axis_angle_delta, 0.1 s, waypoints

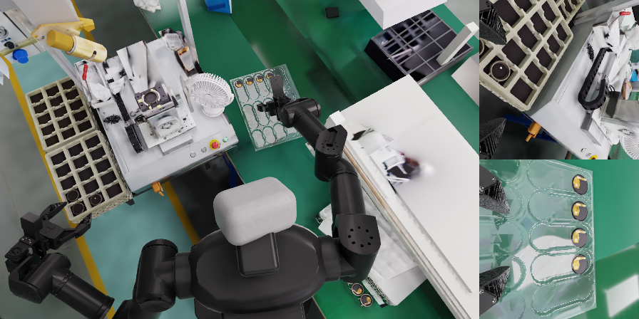R 694 -161 8, 59 10 -80, 17 -99 0, 69. L 268 556 215, 71 -40 -58, -49 -87 0, 92. Camera -22 29 1366, 33 -2 -95, -11 -99 -2

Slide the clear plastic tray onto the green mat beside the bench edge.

right position: 0.1 0.0 0.0; rotation: -0.14 0.98 -0.16 0.9; gripper: 7.0
